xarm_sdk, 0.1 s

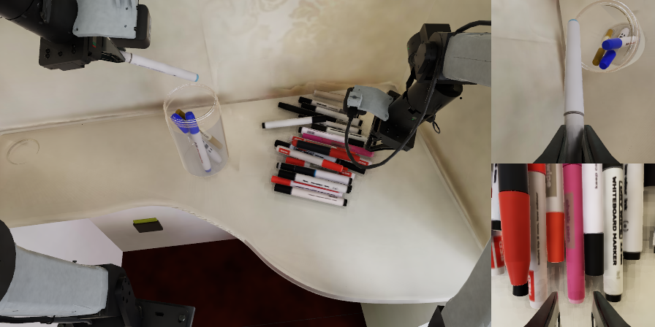R 380 -159 50, 11 31 -95, 97 -23 4, 23. L 301 246 301, 47 -21 -86, -88 -10 -46, 12. Camera -57 -6 600, 54 13 -83, 15 -99 -6
right.set_servo_cartesian([380.3, -159.1, 49.7, 177.9, -18.8, 77.5])
right.set_gripper_position(199)
left.set_servo_cartesian([300.6, 245.9, 301.0, -151.8, -13.7, -90.7])
left.set_gripper_position(104)

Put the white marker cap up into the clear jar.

right.set_servo_cartesian([391.5, -163.4, 46.9, 177.0, -17.7, 76.8])
right.set_gripper_position(198)
left.set_servo_cartesian([291.8, 248.7, 298.3, -152.2, -12.9, -90.2])
left.set_gripper_position(0)
